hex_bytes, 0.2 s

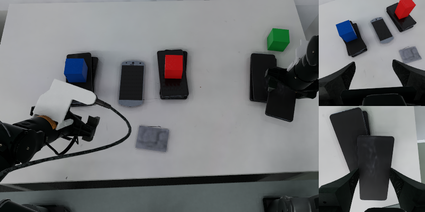R 345 666 334, 4 99 10, 95 0 -30, 73. L -190 610 238, 20 83 53, 94 0 -35, 93. Camera 728, 1 92 40, 100 -1 0

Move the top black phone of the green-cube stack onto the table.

6FC8E07E17FA80E869467800800800800800800000
